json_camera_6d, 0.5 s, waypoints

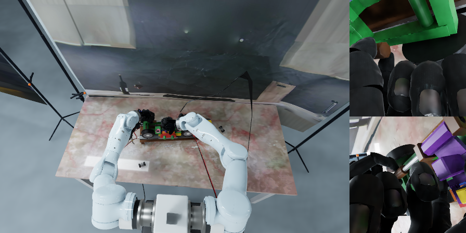R -47 64 1297, -4 5 100, 100 -1 4, 25, tips -30 -124 201, -5 -158 188, -6 -127 125, 12 -123 117, 18 -112 91. L -147 32 1311, 70 51 51, -5 -67 74, 13, tips -1 134 207, 11 145 192, 4 121 123, 13 120 110, 29 119 94. Camera 1274, 0 -54 -84
{"right": {"position": [-0.047, 0.064, 1.297], "rotation": [-0.015, -0.999, 0.050, 0.999, -0.013, 0.037], "gripper": 0.025, "thumb": [-0.030, -0.124, 0.201], "index": [-0.005, -0.158, 0.188], "middle": [-0.006, -0.127, 0.125], "ring": [0.012, -0.123, 0.117], "little": [0.018, -0.112, 0.091]}, "left": {"position": [-0.147, 0.032, 1.311], "rotation": [-0.715, 0.541, 0.443, -0.049, -0.672, 0.739], "gripper": 0.013, "thumb": [-0.001, 0.134, 0.207], "index": [0.011, 0.145, 0.192], "middle": [0.004, 0.121, 0.123], "ring": [0.013, 0.120, 0.110], "little": [0.029, 0.119, 0.094]}}

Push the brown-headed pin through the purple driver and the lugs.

{"right": {"position": [-0.047, 0.061, 1.296], "rotation": [-0.012, -0.999, 0.045, 0.999, -0.010, 0.038], "gripper": 0.028, "thumb": [-0.029, -0.125, 0.201], "index": [-0.005, -0.157, 0.188], "middle": [-0.007, -0.127, 0.124], "ring": [0.012, -0.123, 0.117], "little": [0.018, -0.112, 0.091]}, "left": {"position": [-0.142, 0.033, 1.312], "rotation": [-0.715, 0.541, 0.443, -0.051, -0.672, 0.739], "gripper": 0.000, "thumb": [-0.001, 0.134, 0.207], "index": [0.011, 0.146, 0.193], "middle": [0.004, 0.121, 0.123], "ring": [0.013, 0.120, 0.110], "little": [0.028, 0.119, 0.094]}}
